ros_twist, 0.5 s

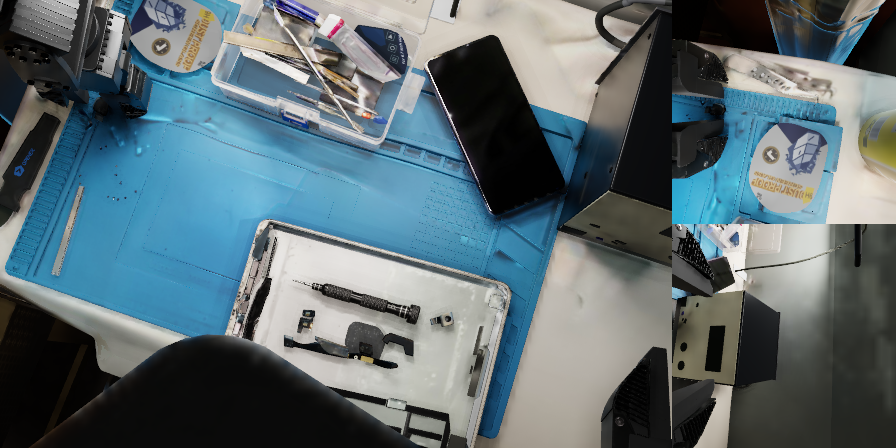R 268 -226 211, 95 14 -27, 15 -99 2, 82. L 345 313 17, -2 10 -99, 16 -98 -10, 23. Camera 154 16 838, 17 6 -98, 31 -95 0

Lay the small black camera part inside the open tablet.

right_twist: {linear: {x: 0.000, y: 0.000, z: 0.000}, angular: {x: 0.00, y: 0.00, z: 0.00}}
right_gripper: {position: 0.082}
left_twist: {linear: {x: 0.001, y: 0.001, z: -0.001}, angular: {x: 0.01, y: -0.01, z: 0.00}}
left_gripper: {position: 0.014}
